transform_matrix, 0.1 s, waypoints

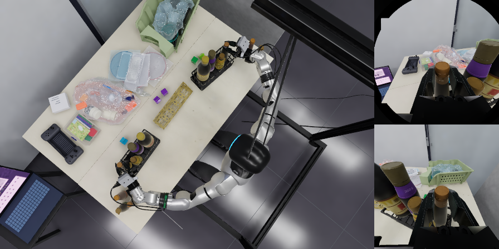R 376 -390 200, 97 17 -18, 17 -99 -1, 24. L 408 350 201, 96 -28 -7, -28 -96 1, 24. Camera 157 174 1410, 10 -12 -99, -78 -62 0
right matrix: 0.181 0.171 0.969 0.376 0.022 -0.985 0.169 -0.390 0.983 -0.009 -0.182 0.200; gripper: 0.024
left matrix: 0.074 -0.283 0.956 0.408 -0.010 -0.959 -0.283 0.350 0.997 0.012 -0.074 0.201; gripper: 0.024

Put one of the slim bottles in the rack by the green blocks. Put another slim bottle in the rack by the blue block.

right matrix: 0.156 0.175 0.972 0.379 0.033 -0.985 0.172 -0.388 0.987 0.005 -0.159 0.197; gripper: 0.000
left matrix: 0.065 -0.294 0.954 0.411 -0.022 -0.956 -0.293 0.348 0.998 -0.002 -0.068 0.197; gripper: 0.000
